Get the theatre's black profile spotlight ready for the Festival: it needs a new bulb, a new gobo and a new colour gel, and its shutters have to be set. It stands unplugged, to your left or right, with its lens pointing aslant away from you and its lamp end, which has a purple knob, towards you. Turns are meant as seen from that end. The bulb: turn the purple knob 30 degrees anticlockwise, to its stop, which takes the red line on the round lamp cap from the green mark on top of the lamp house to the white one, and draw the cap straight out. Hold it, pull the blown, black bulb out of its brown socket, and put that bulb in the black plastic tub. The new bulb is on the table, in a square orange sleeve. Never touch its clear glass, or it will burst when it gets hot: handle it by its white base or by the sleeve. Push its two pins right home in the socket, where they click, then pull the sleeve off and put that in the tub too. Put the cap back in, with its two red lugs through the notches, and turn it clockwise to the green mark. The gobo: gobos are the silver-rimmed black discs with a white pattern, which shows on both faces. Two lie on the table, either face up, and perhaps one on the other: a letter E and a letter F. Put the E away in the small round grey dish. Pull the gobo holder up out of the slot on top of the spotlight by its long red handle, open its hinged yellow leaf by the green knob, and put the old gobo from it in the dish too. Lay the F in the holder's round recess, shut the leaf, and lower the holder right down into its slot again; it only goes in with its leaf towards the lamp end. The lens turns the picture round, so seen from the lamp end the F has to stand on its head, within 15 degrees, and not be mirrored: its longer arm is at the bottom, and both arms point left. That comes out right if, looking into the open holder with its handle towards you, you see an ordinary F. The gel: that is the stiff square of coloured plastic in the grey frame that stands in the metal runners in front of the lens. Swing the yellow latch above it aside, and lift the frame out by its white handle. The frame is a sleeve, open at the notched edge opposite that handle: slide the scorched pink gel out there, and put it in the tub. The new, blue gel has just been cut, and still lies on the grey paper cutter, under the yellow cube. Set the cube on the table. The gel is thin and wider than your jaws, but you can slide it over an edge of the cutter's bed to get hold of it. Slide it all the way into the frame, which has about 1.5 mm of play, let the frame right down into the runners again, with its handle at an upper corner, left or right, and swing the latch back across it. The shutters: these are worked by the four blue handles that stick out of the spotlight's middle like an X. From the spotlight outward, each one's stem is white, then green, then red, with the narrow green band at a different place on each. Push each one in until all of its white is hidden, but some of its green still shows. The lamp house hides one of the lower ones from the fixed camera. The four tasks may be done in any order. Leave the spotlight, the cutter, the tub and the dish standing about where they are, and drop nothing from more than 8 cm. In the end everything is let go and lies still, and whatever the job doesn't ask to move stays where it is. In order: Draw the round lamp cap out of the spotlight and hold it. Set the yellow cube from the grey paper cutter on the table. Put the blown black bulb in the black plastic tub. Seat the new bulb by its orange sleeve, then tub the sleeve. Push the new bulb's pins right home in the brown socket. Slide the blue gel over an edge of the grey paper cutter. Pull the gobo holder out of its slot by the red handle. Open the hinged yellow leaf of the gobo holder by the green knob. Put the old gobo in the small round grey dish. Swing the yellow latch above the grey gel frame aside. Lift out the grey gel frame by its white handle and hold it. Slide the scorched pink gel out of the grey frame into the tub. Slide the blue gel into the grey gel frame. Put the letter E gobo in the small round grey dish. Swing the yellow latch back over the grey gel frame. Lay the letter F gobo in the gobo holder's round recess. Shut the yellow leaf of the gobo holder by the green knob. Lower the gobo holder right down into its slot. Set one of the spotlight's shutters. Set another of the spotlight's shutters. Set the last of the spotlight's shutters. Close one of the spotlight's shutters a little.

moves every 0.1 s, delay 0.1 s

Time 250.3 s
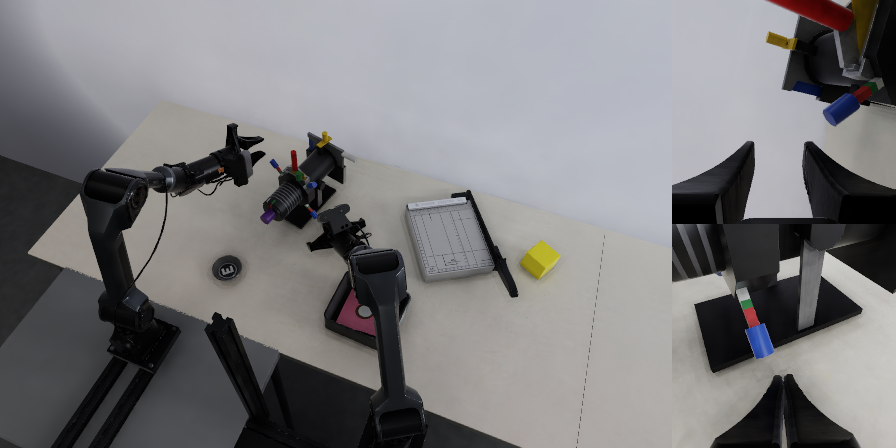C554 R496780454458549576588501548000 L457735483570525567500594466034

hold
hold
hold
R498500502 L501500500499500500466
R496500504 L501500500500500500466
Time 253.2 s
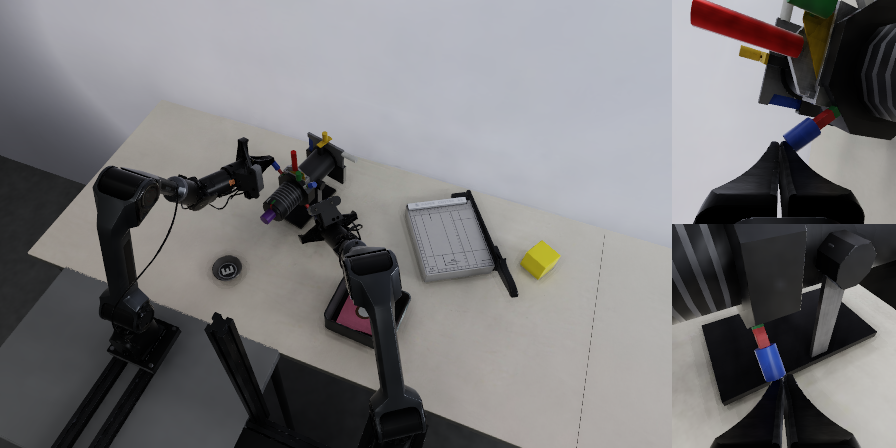C554 R491777458458549576588500548000 L463742479569525568500594466000

hold
R501502500 L499498501
R502503499 L499497502
R502505499 L498496503500499499500
R504506498499500499500 L497494503
R508506496 L494491505
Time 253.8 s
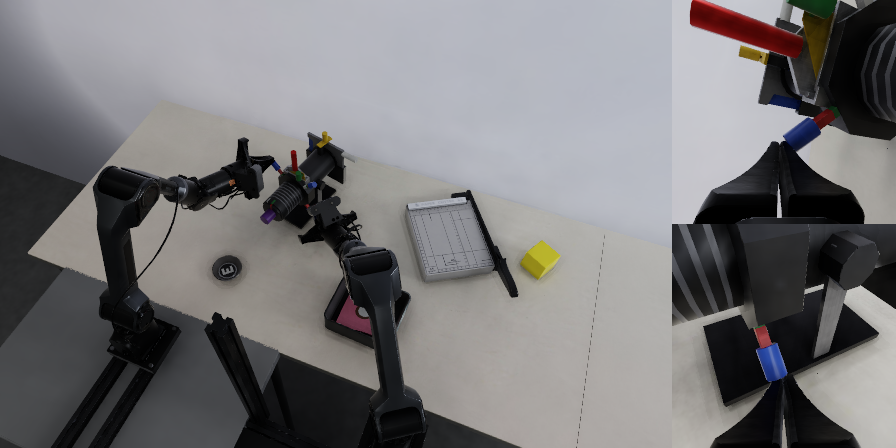C554 R490778458457548576587500549000 L463742479569525568500594466000

R512506493 L491488507500500500500
R517507488 L483488512497500499500
R525507485 L477488516494499498500
R534492488499501492500 L470510521482497492500
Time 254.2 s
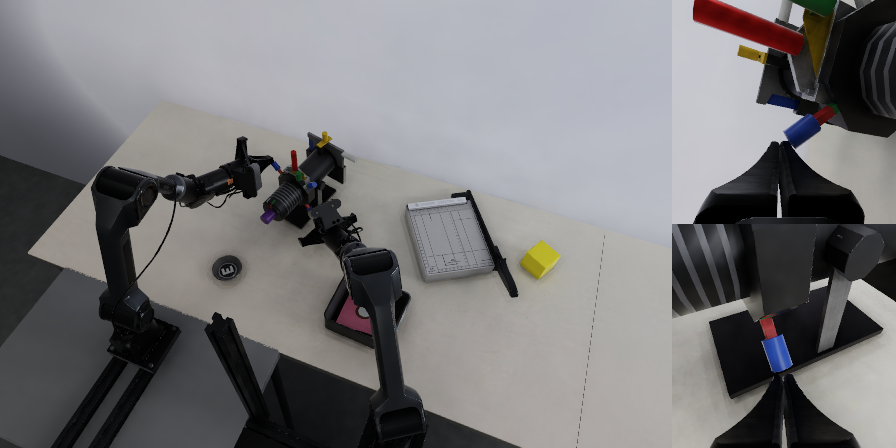C554 R491778456456548576587501550000 L461742480571527566500593463000

R538478491500501486500 L467531522472495487500
R537456498501501473500 L474553517462496483500
R535443502500501462500 L483566511457498481500
R527439503499502452500 L499568502455501482500
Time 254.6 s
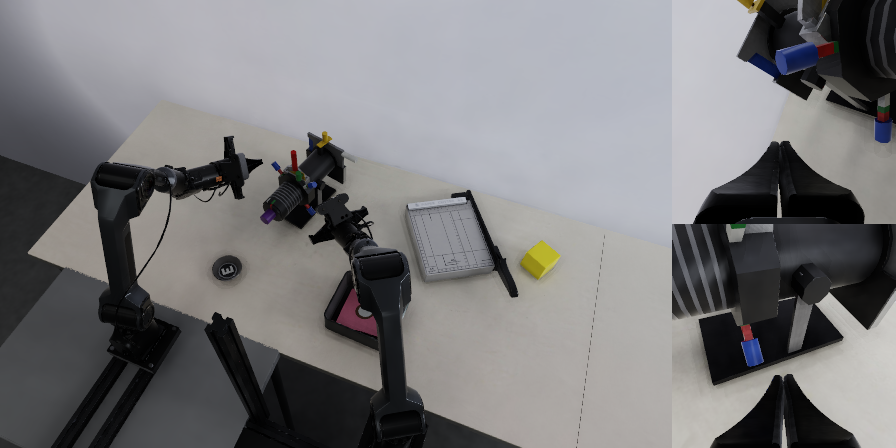C554 R499768455463552577585486551000 L453754485572537558513575436000

R518438502500503447500 L511567495454504483500
R502446497500505446500 L516553492462505488500
R492454493499507446500 L517540491470504491500
R490469492500508455500 L509519496484502495500
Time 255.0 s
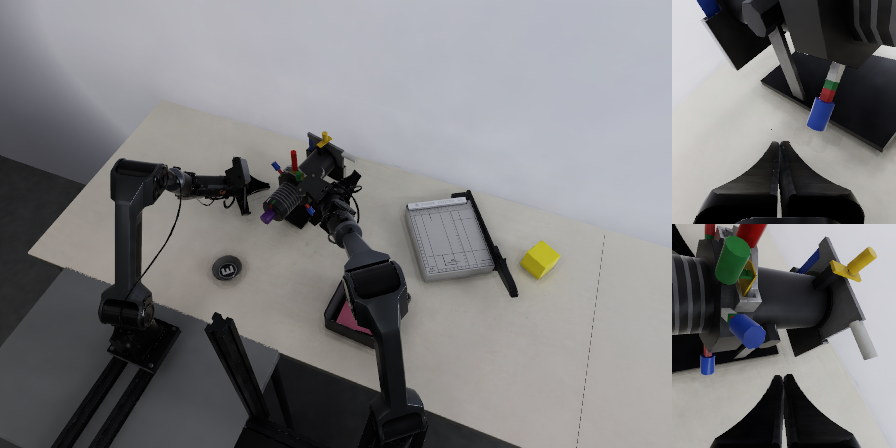C554 R500746457493561579565442550000 L457777482581548535520534408000

R491479492500508463500 L504504501493501497500
R501495494499507477500 L501496504
R512503496498507486500 L499494505
R517505498498506493500 L499495505
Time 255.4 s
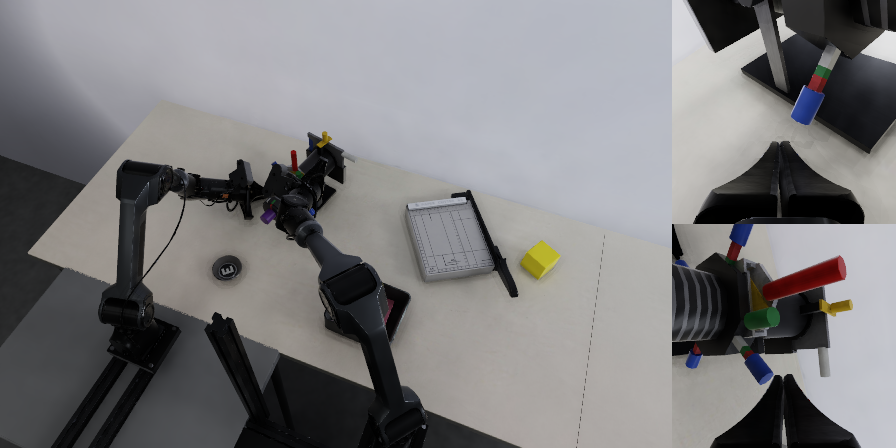C554 R492737455515557581542422547000 L459781481583549529520523405000

R516504499498506495500 L498495505
R515504498499505496500 L498496504
R514504498499505496500 L498497503
R511504498499504497500 L499498502
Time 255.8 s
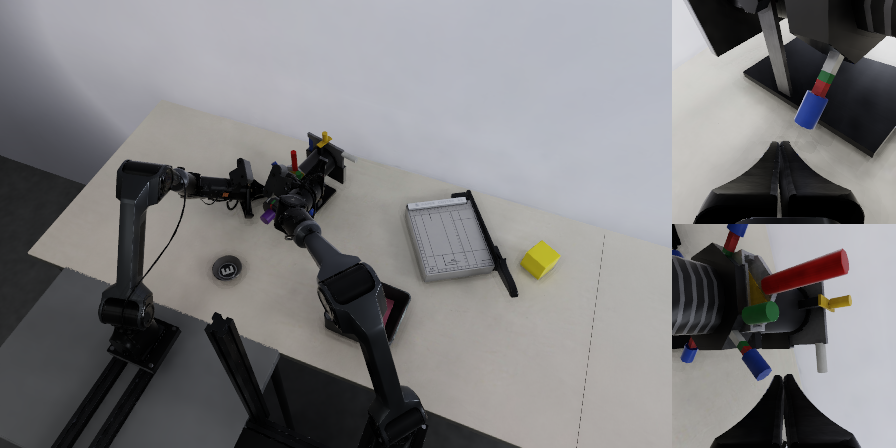C554 R493737455518556580540421546000 L459781481583548529519523405000

R509505498498503499500 L499498501
R506504499
R504503499
R502503499
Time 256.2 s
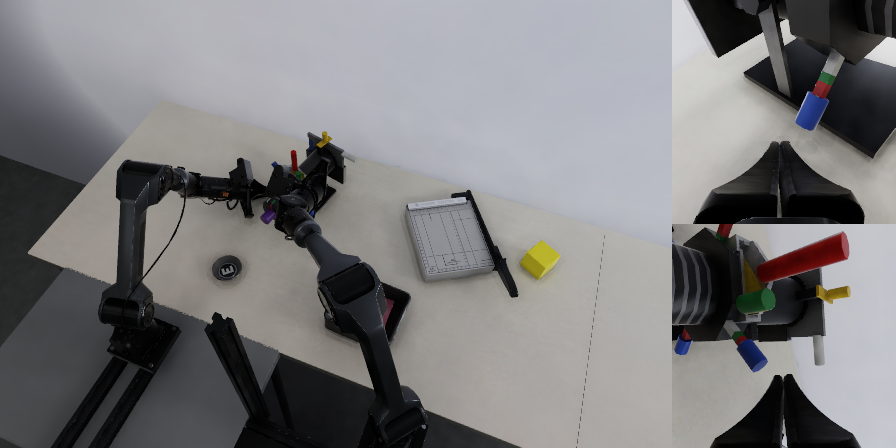C554 R495738455521557580540420546000 L459780482583548528519523405000

R501502500
hold
hold
hold
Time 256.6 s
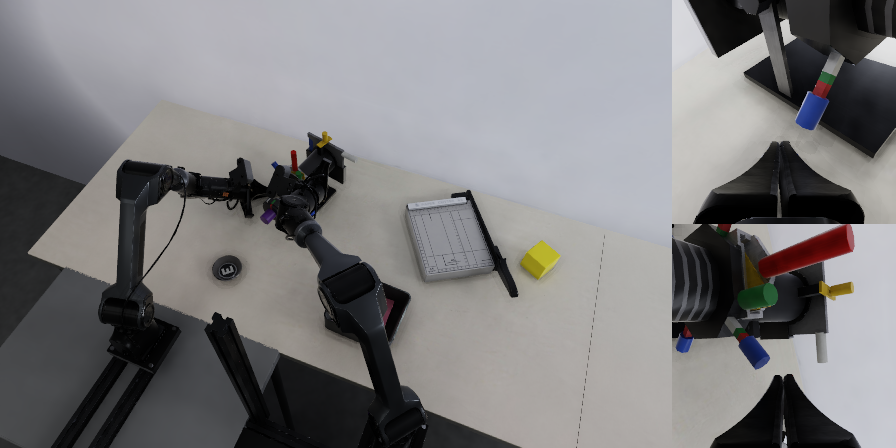C554 R496738455522557579540421546000 L459780482583548529519523405000

hold
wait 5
R498500501 L502501498
R496502503 L504501497
R494505504 L507501494
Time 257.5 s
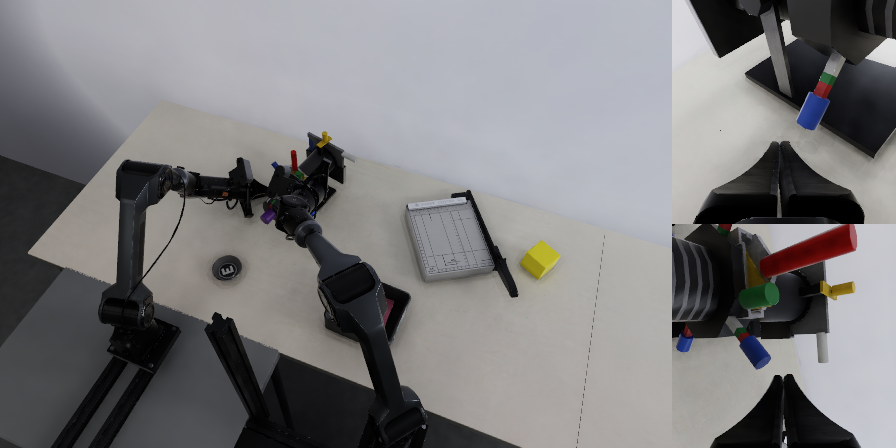C554 R496739455522558579540421547000 L459780482583548529519523405000

R492507505501500500500 L510500493
R491507504 L510498493
R490506504 L511497494
R490504504 L509496496
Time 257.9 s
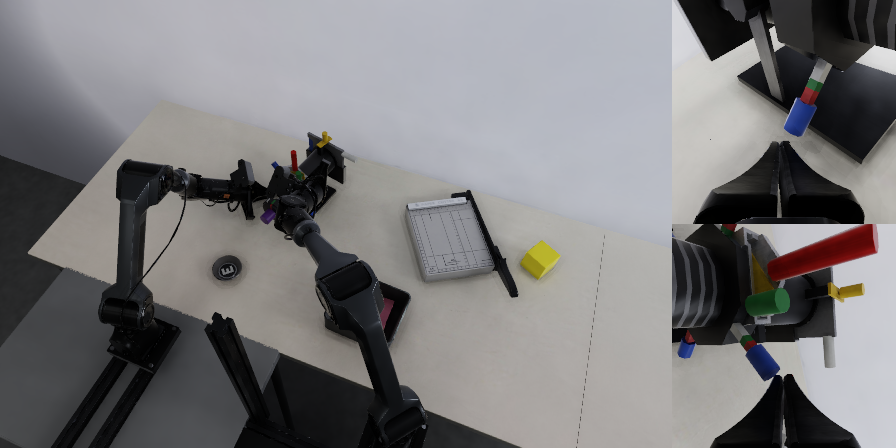C554 R495742457522558578541421546000 L460780479583548528519523405000

R489504503 L507496497
R488504502 L507496498
R488505501 L508494497
R488503500 L509494497
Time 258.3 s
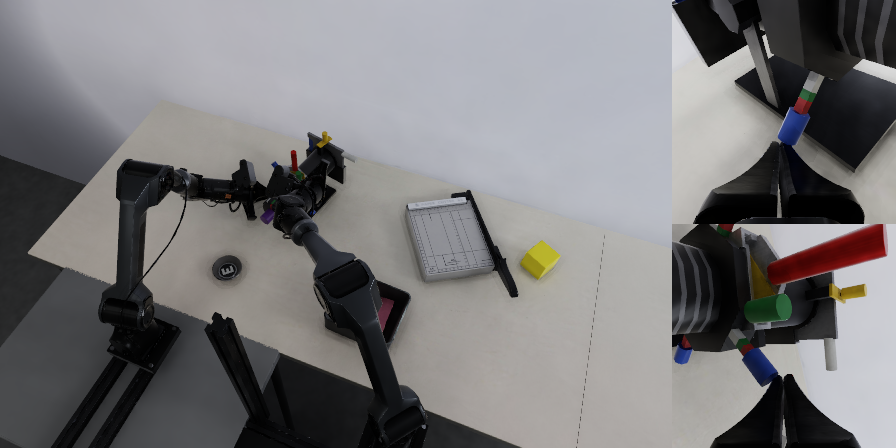C554 R495743458524557579541421545000 L461779478583548529520523405000

R489502500 L509494496
R490502499 L509495497
R490501499 L508496498
R490501499 L507497499
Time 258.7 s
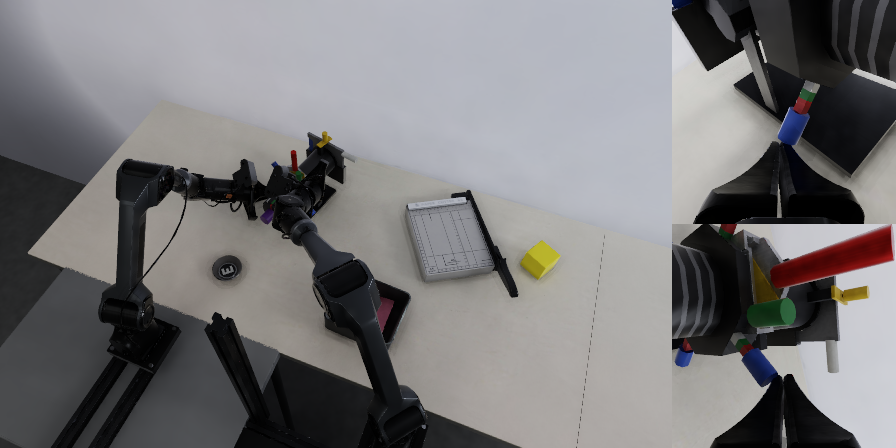C554 R494743459524557579541421545000 L462778478582549529520523405000

R491501498 L507497499
R492501498 L507497499
R493501499 L507497499
R495501499 L506498499
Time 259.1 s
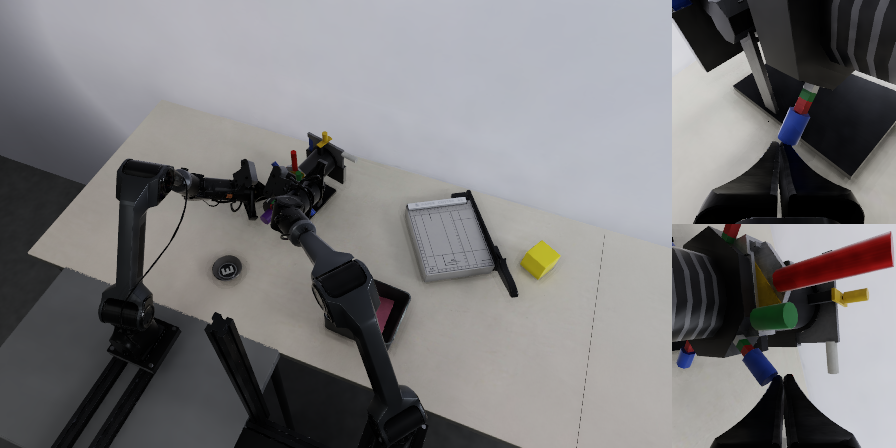C554 R493743458524557579541421545000 L462778478582549529520524405000

R497501499 L504498499
L502499500
hold
hold
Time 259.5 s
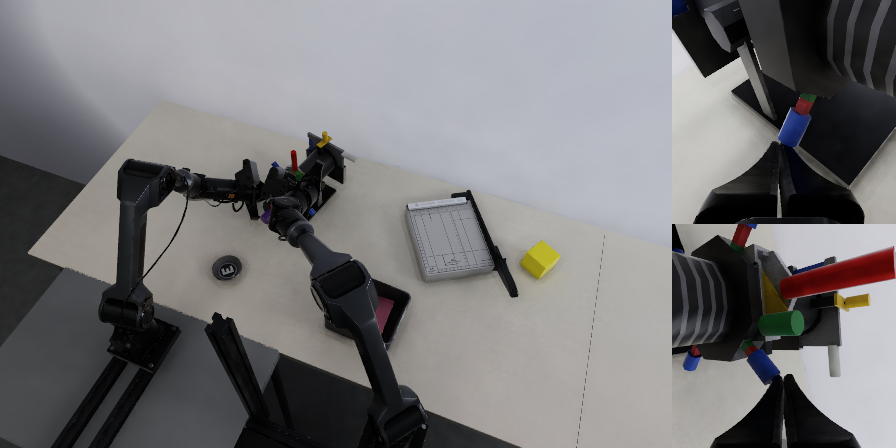C554 R492743458523557579540421545000 L464777477583548529520524405000

hold
hold
hold
hold
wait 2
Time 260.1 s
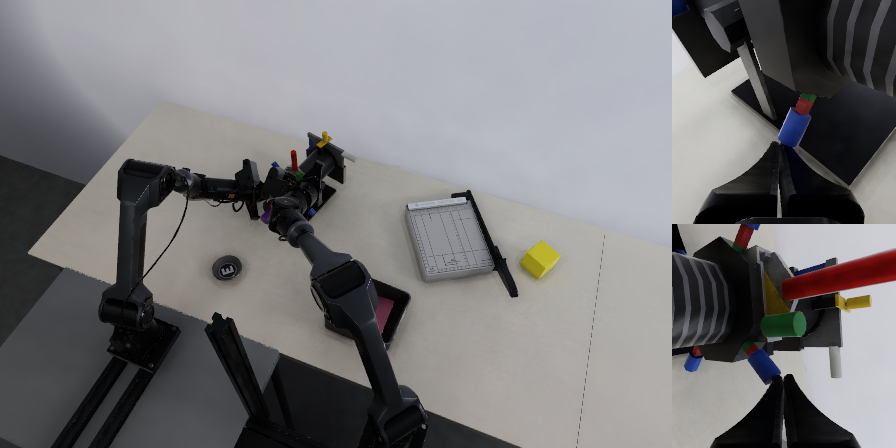C554 R491743458522557579540421546000 L464777478583548529520524405000

R500501500 L499501500500499500500
L497502501
R499501500 L496504501499499500500
R500502500 L494506501
L491506504
L488506507
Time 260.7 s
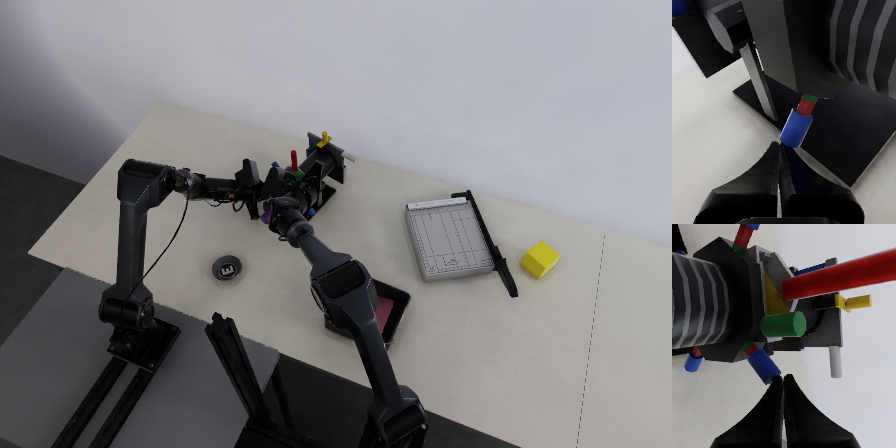C554 R492744458522557579540421546000 L464777478583548529520523405000

L484507511500500500500
L478508514500501501500
L476509513
L477509511
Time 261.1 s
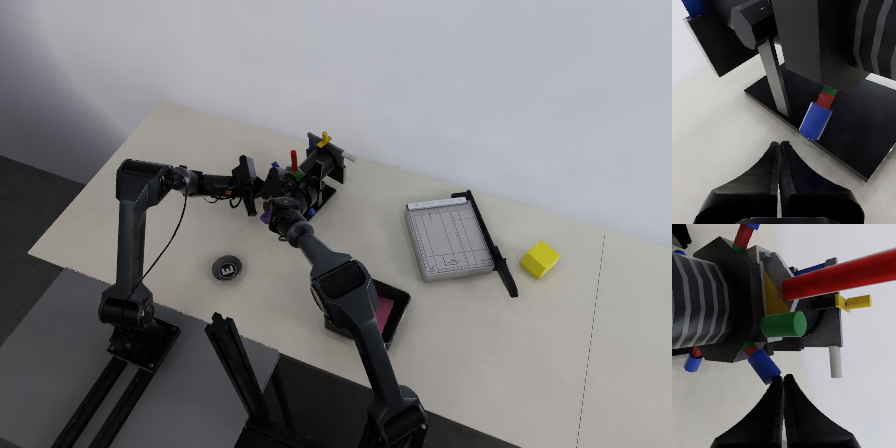C554 R492744458522557579540421545000 L461776481583547530520525405000

L484509506
L489509502
L492509500
L493509499
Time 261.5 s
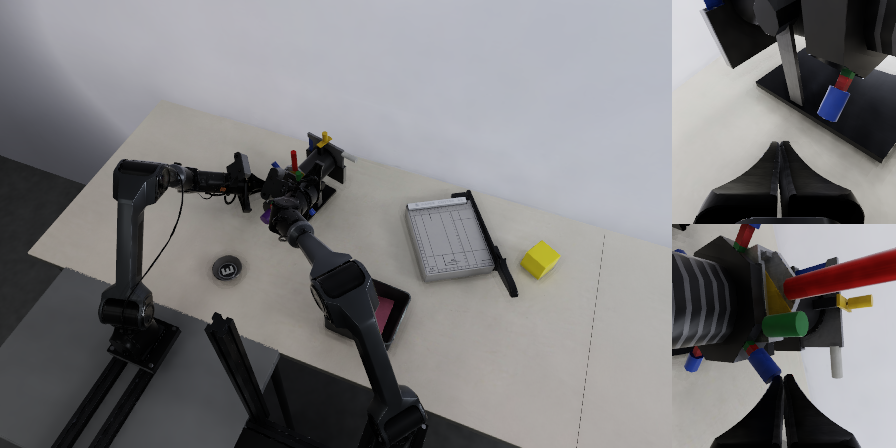C554 R492744458522557579540421546000 L458776484583547529519525405000

L493509500
L493509500
L494507500
L496504500
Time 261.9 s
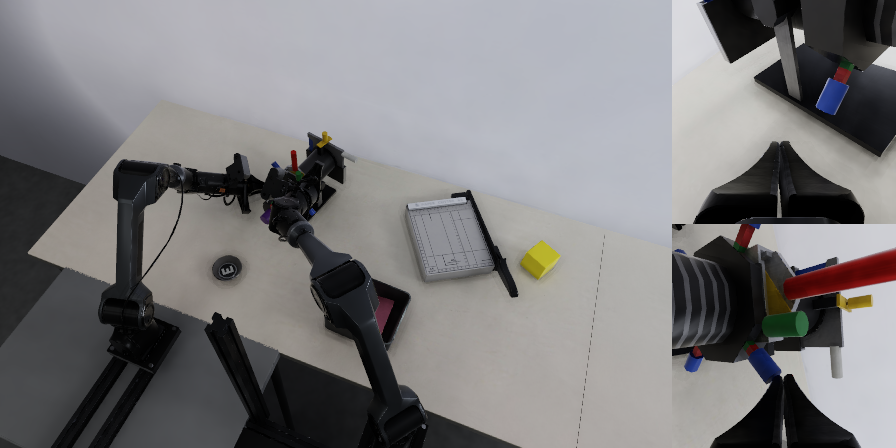C554 R492744458522557579540421546000 L457778483583547529519524405000

L498502500
hold
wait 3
R501498500 L495493493500498500500
R502496500 L491487486500496499500
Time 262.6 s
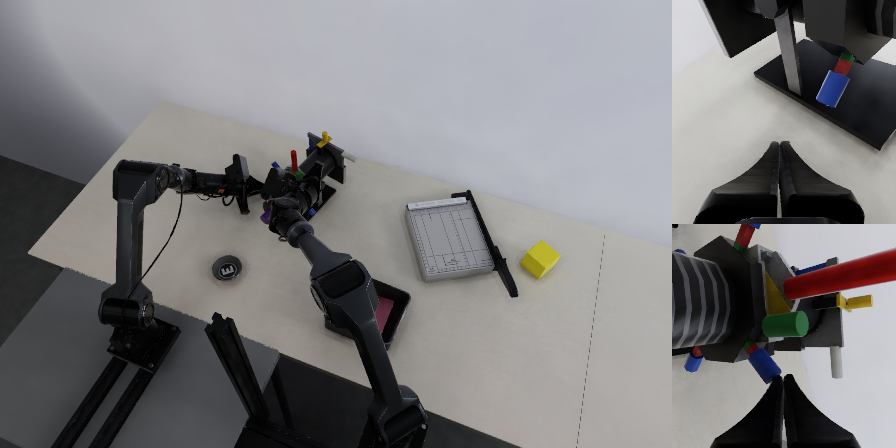C554 R492744458522557579540421546000 L456779483583548529519523405000

R503494501501501500500 L483472471502492498500
R504492501 L478459463504489497500
R505490498 L474451458507486498500
R507489496 L473449457509486498500
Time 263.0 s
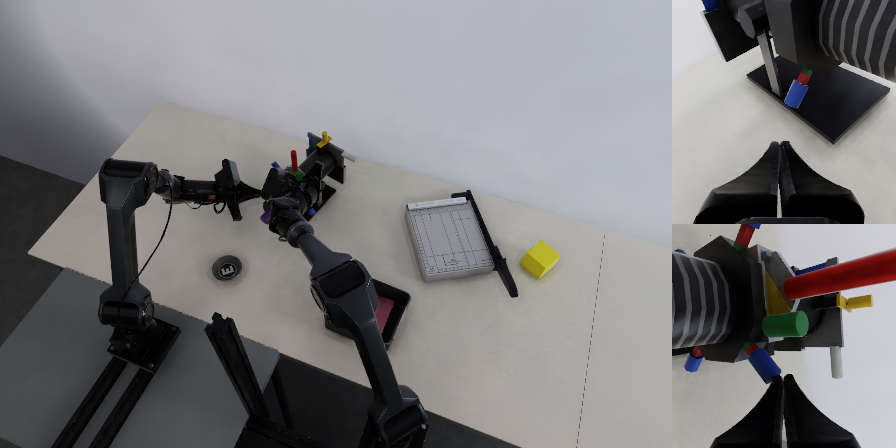C554 R492744458522557579540421546000 L451771473581547535527522406000

R511485490499499501500 L477457465509488499500
R514481487498498503500 L482466473509490499500
R511484485494493512500 L490479486506494499500
R506491485491489520500 L495488494504497499500
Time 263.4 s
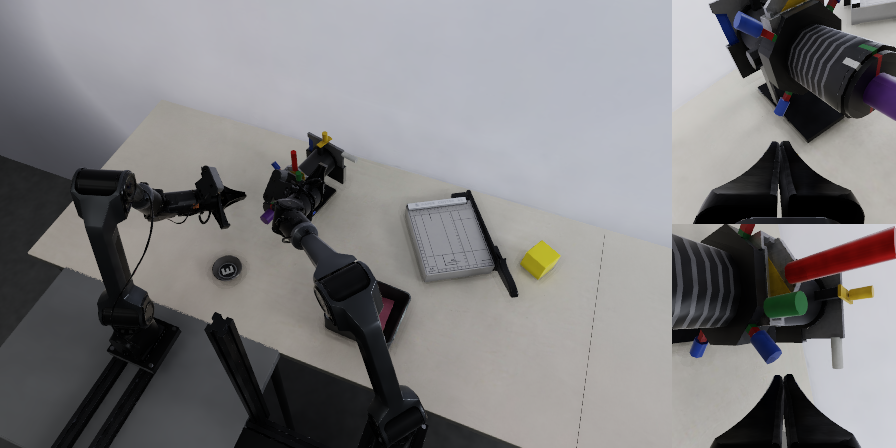C554 R494743454520560578541423549000 L444759461576543548538529413000

R500498484492487527500 L498493499
R496503483494488530500 L499495500
R492509476504493535500 L500495499
R487512472510496537500 L500496499
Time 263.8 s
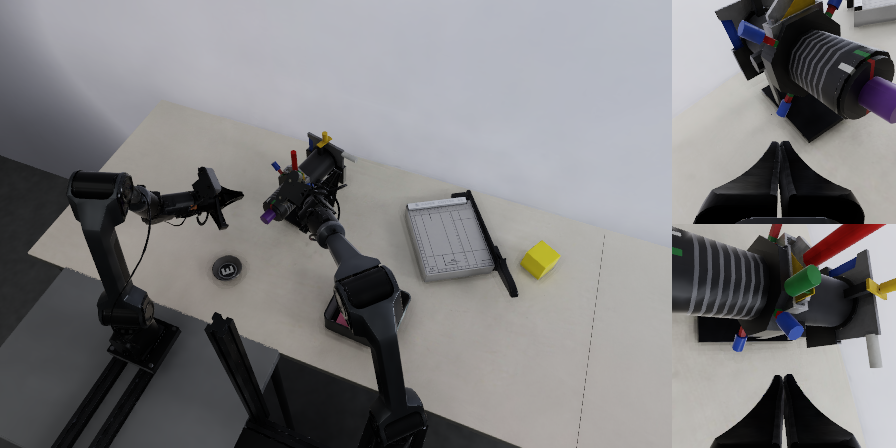C554 R494746448493570571553443562000 L443757461576543550540531414000

R491506478512502530500 L500496500
R493500485514505521500 L500498500
R498495489515510515500
R501496488516514507500
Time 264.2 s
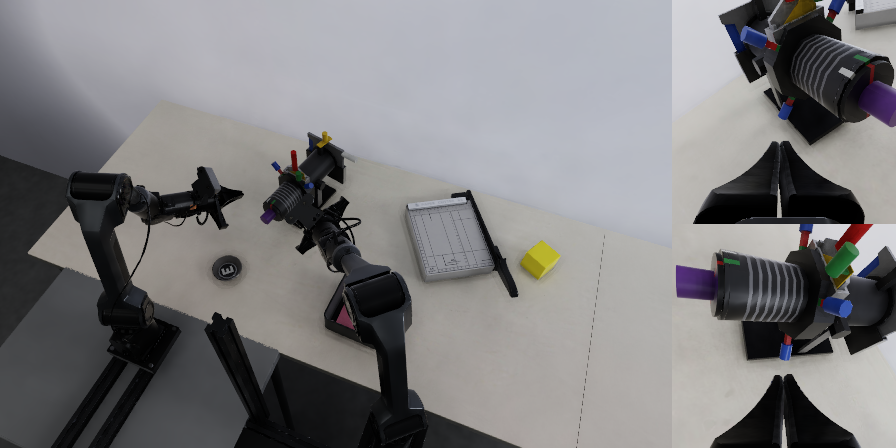C554 R491753439473559576569457558000 L443756460576542551540531414000

R498498487516516500500
R499498487514519491500
R502502487512522485500
R505504488507521484500
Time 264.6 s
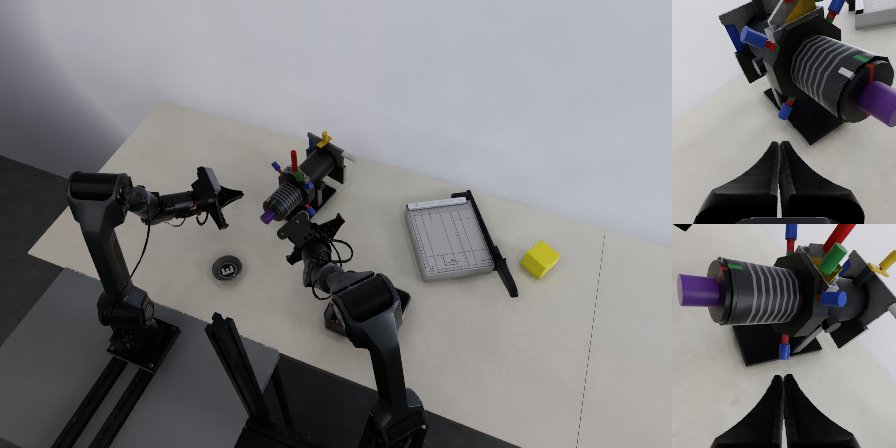C554 R488754434486547587577450539000 L443756460576541551540531414000

R506504490504518485500
R505497496503511491500
R505493500503507496500
R503492503503503499500
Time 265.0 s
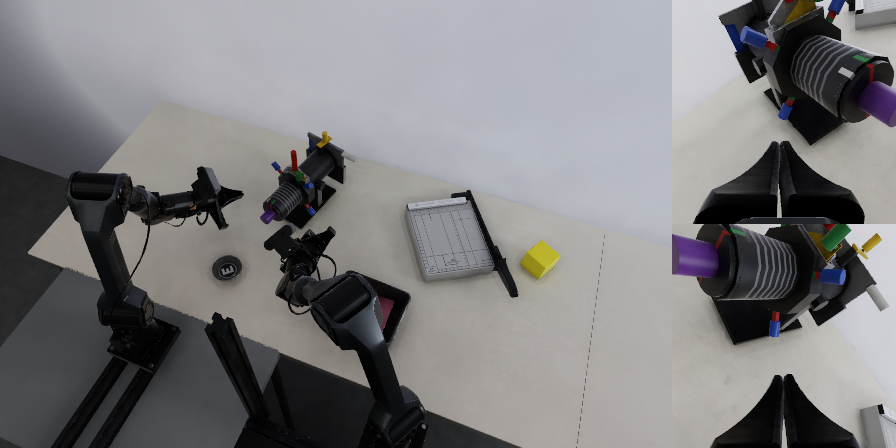C554 R489757430507544589573437526000 L443756460576541551540531414000

R501492503
R501493503
R500493503
R500494503
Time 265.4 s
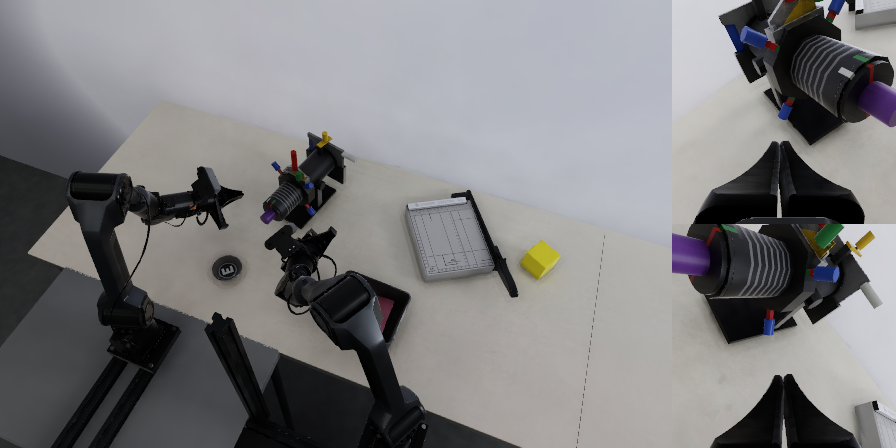C554 R490757430508543590574436524000 L443756460576541551540531414000

R500496502
R500497501
hold
hold
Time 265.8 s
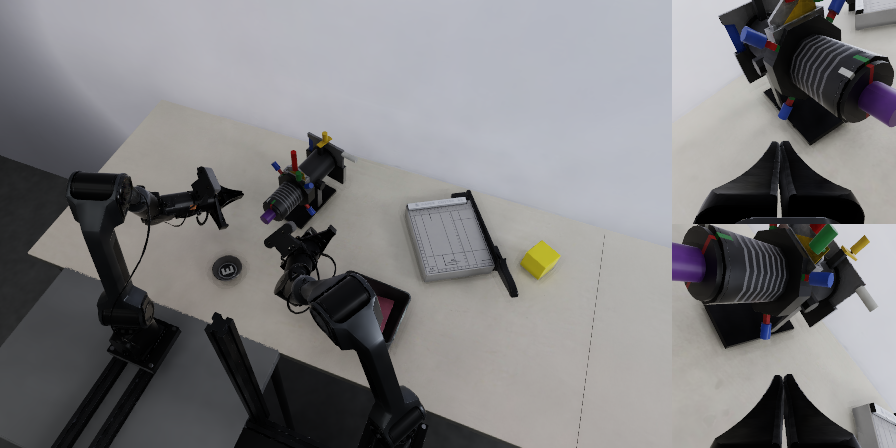C554 R490756431509542590574436522000 L443756460576541551540531414000

hold
hold
R499507511501500501528
R499514523502500503528
R498529543505499507519
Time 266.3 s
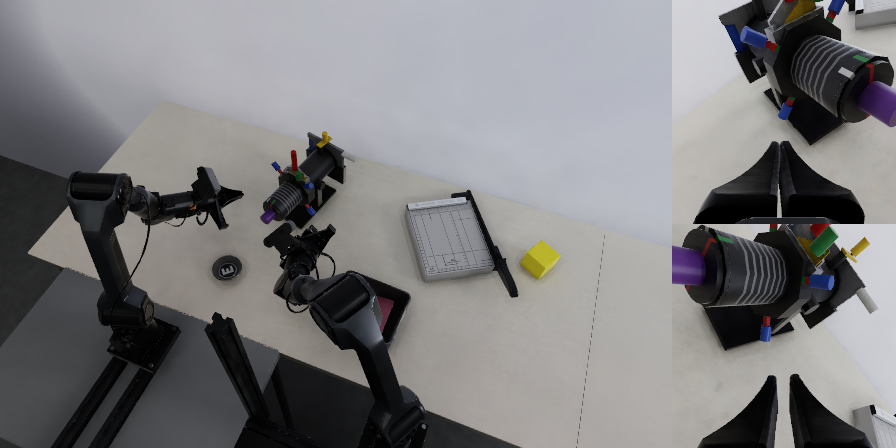C554 R489756433508541591574436522017 L443756460576541551540531414000

R499540558507498510500
R499538554507497510500
R499532545506497509500
R499517526504498506500
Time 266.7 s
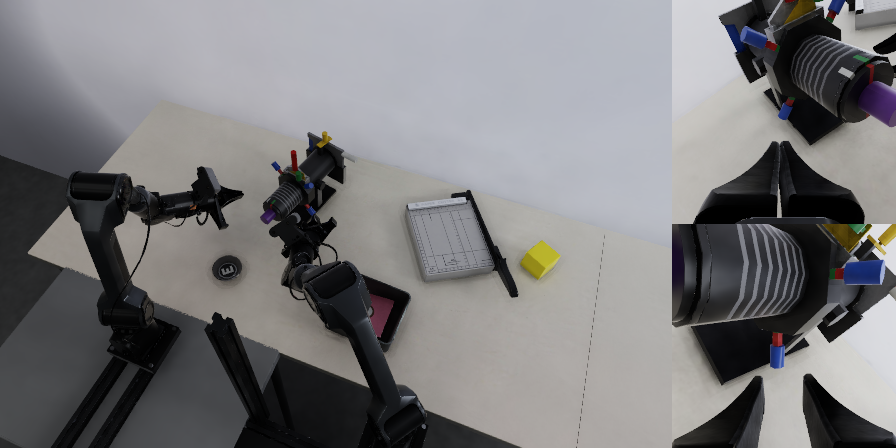C554 R488768449504536593579442520027 L443756460576541551540531414000

R499507513502499504500
R501501504
R502500502
R502501502
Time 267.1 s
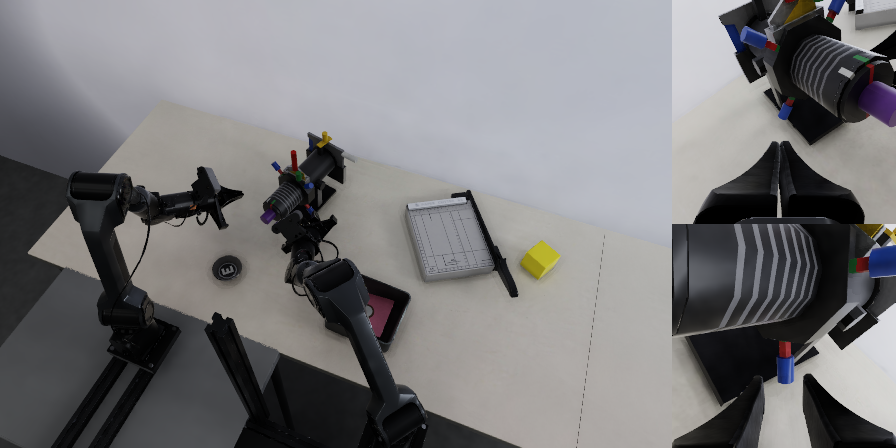C554 R487771453501534594581445519027 L443756460576541551540531414000

R502501502
R502502501
R502502500
R501502500
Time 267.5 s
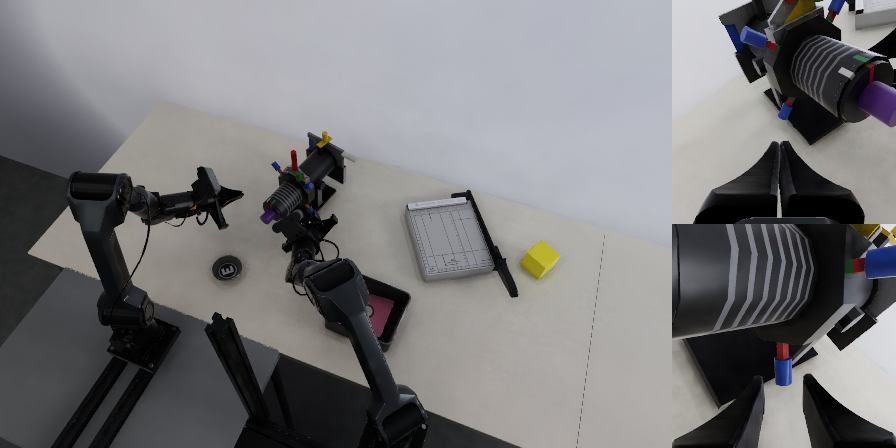C554 R488771453501534594582445519027 L443756460576541551540531414000

hold
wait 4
R500503505
R501505511
R501506515
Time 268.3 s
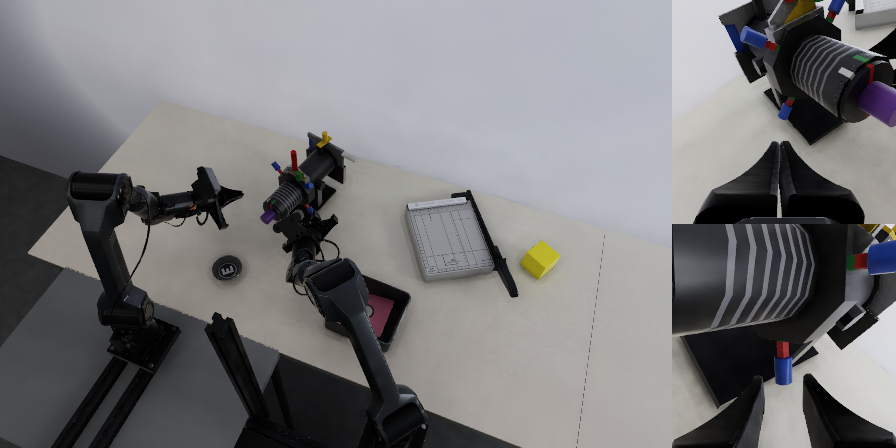C554 R488772454501534594582445519027 L443756460576541551540531414000

R500506517
R499504514
R498503510
R498502505
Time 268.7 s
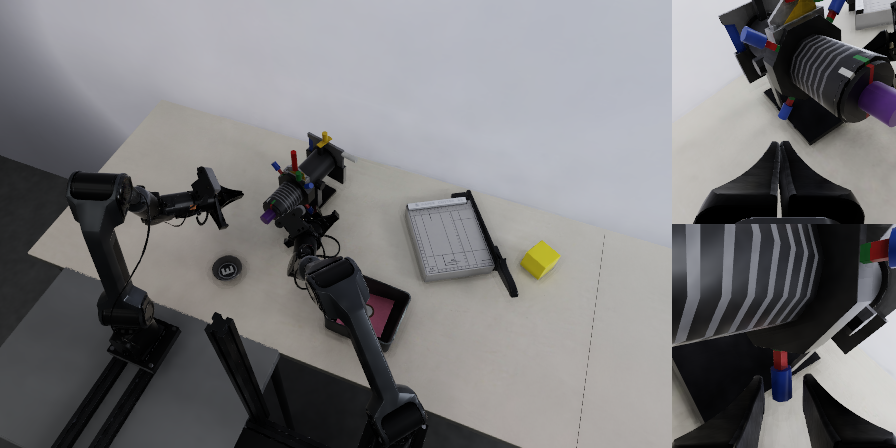C554 R489773459501534594582446518027 L443756460576541551540531414000

R499501503
hold
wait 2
R498500500
hold
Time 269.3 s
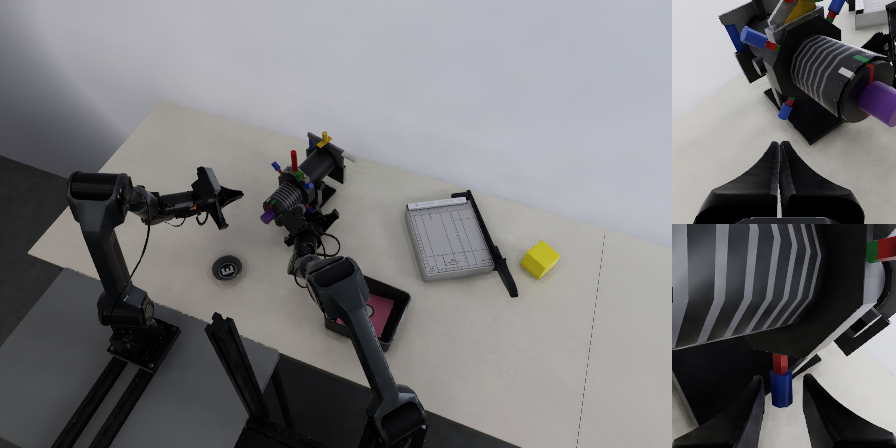C554 R489774460501534594582446518027 L443756460576541551540531414000

hold
hold
R499500500501500500483
R499500500501500500483
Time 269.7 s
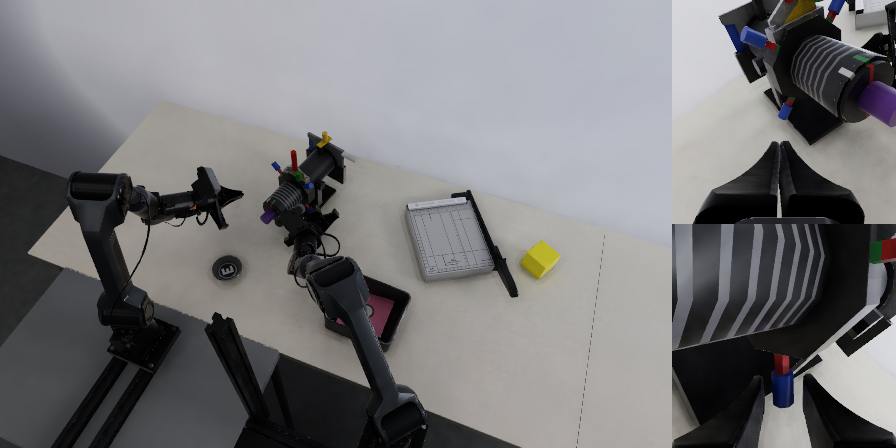C554 R488774460501534594582446519023 L443756460576541551540531414000

R499499500501500500491
hold
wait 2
R500499500501500500506
hold
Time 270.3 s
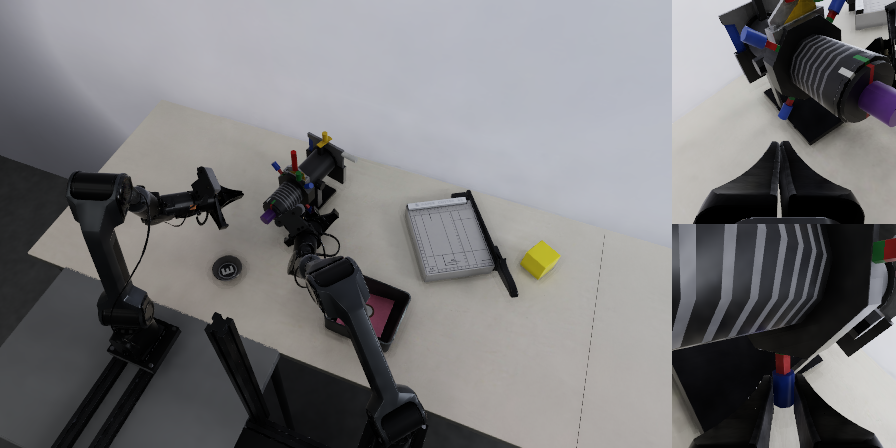C554 R488774460501534594582445519014 L443756460576541551540531414000

hold
R501501499
R501501499
R502502499
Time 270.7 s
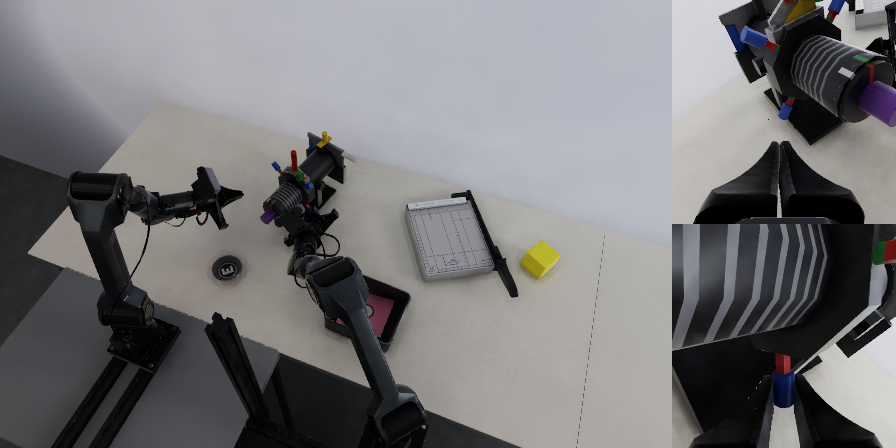C554 R488774460501534594581445519014 L443756460576541551540531414000

R502502499
R502502499
R502502499
R502502499
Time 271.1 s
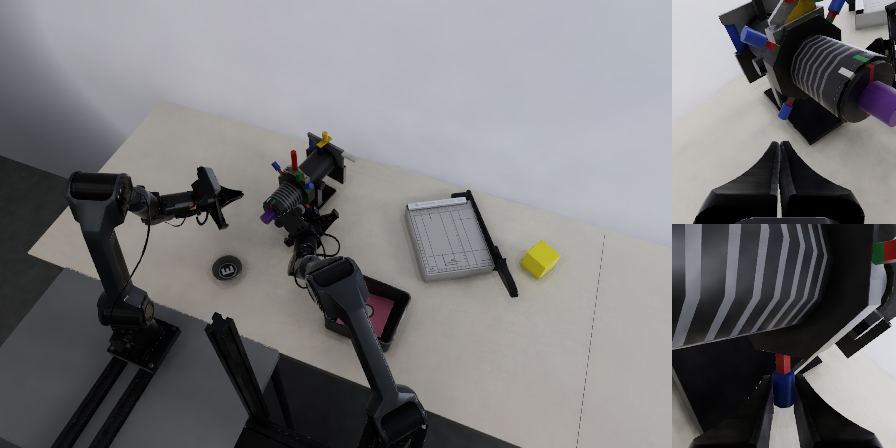C554 R488774460501533594581445519014 L443756460576541551540531414000

R502502499
R501502499
R501502499
R501501499
R501501499
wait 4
R501502499499500500504
R502502499
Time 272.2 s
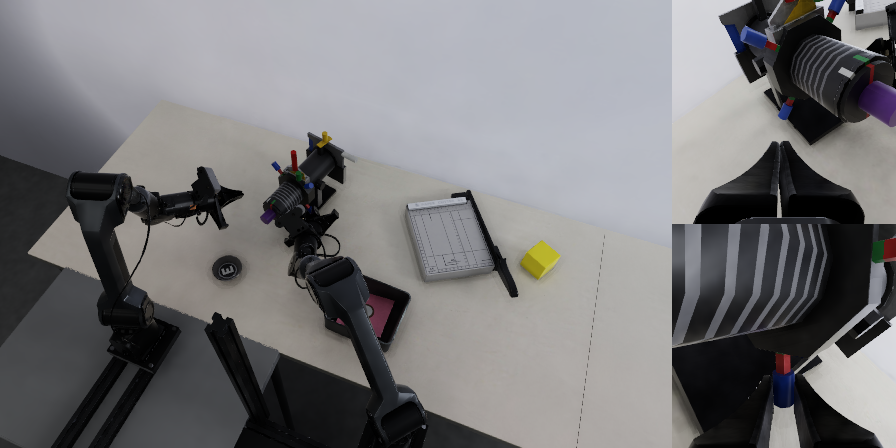C554 R488774460501533594581445519014 L443756460576541551540531414000

R502502499
R502502499
hold
hold
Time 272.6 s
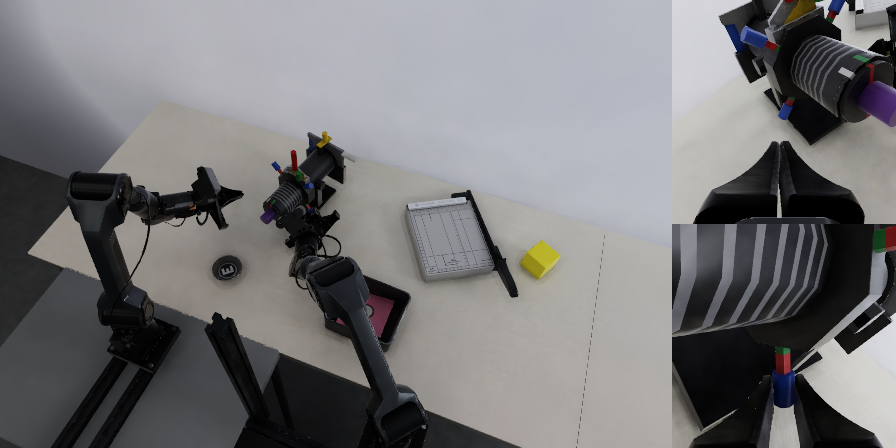C554 R489775460501534594581445519014 L443756460576541551540531414000

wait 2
R499499500
hold
R499498501
R499498501
R499498501
R499498501
R499498501
R499499501
R499499501
R499498500
R499499500
R499499501
hold
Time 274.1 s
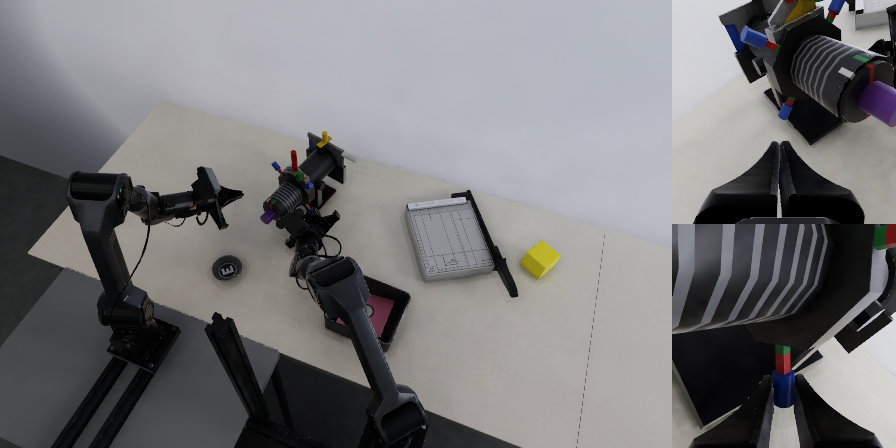C554 R489775460501534594581445519014 L443756460576541551540531414000

hold
hold
hold
hold
R499499501
R498498501
R498498501
R498498501
R498498501
R499498501
R498498501
R499498501
R499498500
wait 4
R499499500501500500516 L500500500500500500540
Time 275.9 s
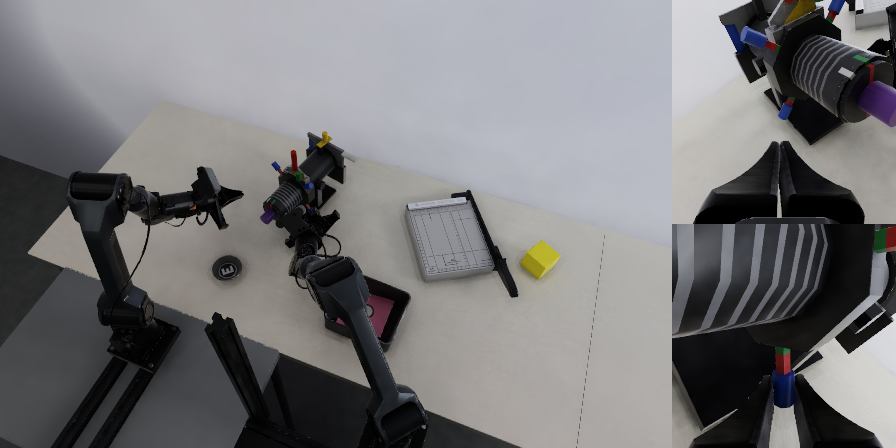C554 R489775460501534594581445519014 L443756460576541551540531414000

R499499500501500500516 L500500500500500500540
R500499500500500500511 L500500500500500500540
L500500500500500500530
L500500500500500500516
